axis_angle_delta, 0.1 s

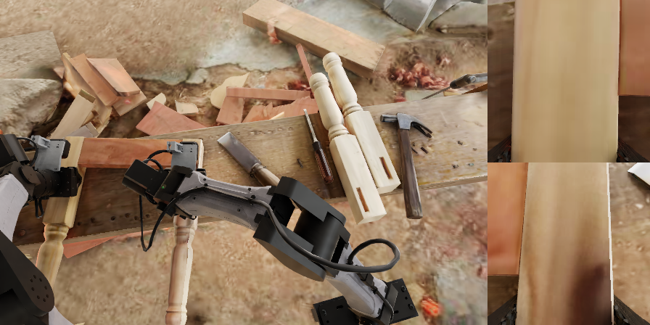R 391 55 32, 57 -18 -80, -28 -96 1, 47. L 461 343 28, 42 -10 -90, -27 -96 -2, 49. Camera 49 10 799, 41 -11 -91, -26 -97 0

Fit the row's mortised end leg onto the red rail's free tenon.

right position: 0.0 0.0 -0.9; rotation: 0.57 0.78 0.26 0.7; gripper: 0.3
left position: 0.0 0.6 0.2; rotation: 0.97 0.05 -0.22 4.5; gripper: 0.7
